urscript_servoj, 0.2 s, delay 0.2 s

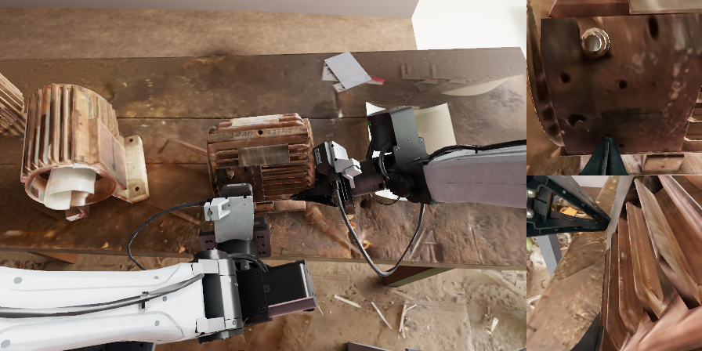R joints 24 110 49 9 -69 -52, 267 -17 72, -18 94 -29, 98 20 3, 15. L joints -74 97 45 -26 -66 -75, 227 86 88, 90 18 -39, 18 -98 -2, 0. Camera 52 -1 554, 45 9 -89, 10 -99 -5
servoj([0.4235, 1.9213, 0.8551, 0.1491, -1.1977, -0.9114]) # right
rq_move(217) # right
servoj([-1.2863, 1.6886, 0.7800, -0.4485, -1.1582, -1.3109]) # left
rq_move(255) # left

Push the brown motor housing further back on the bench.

servoj([0.4108, 1.8887, 0.9023, 0.1531, -1.1471, -0.8849]) # right
rq_move(255) # right
servoj([-1.2531, 1.6790, 0.7760, -0.4805, -1.1882, -1.3430]) # left
